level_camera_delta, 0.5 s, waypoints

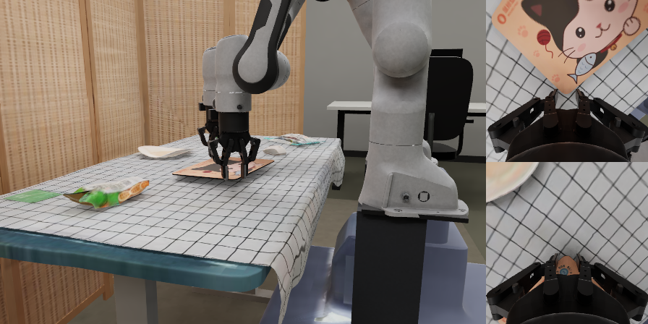R -79 247 1346, 1 100 5, 95 -3 30, 38. L -22 243 1041, 1 100 1, 94 -1 33, 38. Camera 286, 0 20 98, 100 0 0

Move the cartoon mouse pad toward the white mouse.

R504489532494495500501 L504493592499497501501
